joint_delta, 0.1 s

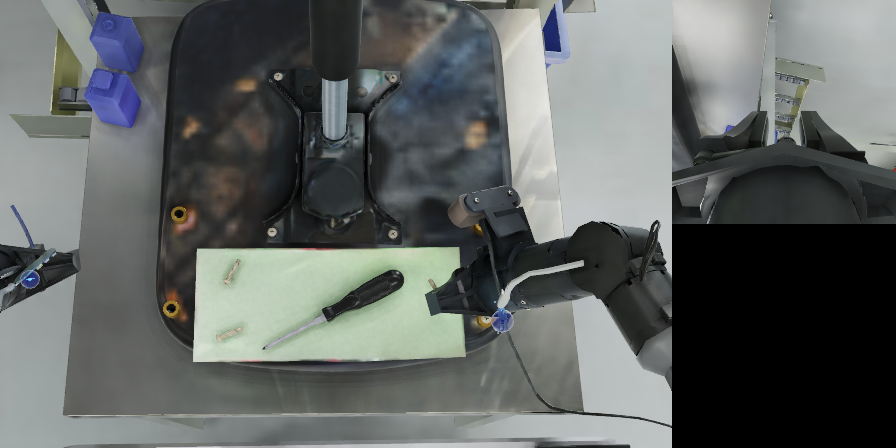R joints 18 74 -48 35 61 -16, 201 -119 102, 4 52 -85, -31 82 49, 8. L joints 9 59 -46 1 52 -1, 243 338 130, 48 9 -87, -18 98 0, 24. Camera 27 3 919, 30 0 -95, -2 -100 0

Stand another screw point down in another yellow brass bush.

R463503508551526557496 L500500500500500500501
